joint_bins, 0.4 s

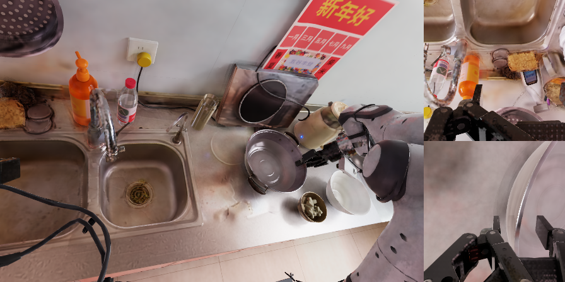R joints 1 33 -42 -114 46 112 -63, 464 -565 71, 1 45 -90, 12 89 44, 45. L joints 1 -63 11 -159 7 127 2, 352 373 401, 50 1 -86, -3 100 0, 88. Camera 158 195 828, 45 -40 -80, -20 -92 35

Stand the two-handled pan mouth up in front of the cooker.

128 124 123 132 122 120 131 144 128 128 128 128 128 128 128 255
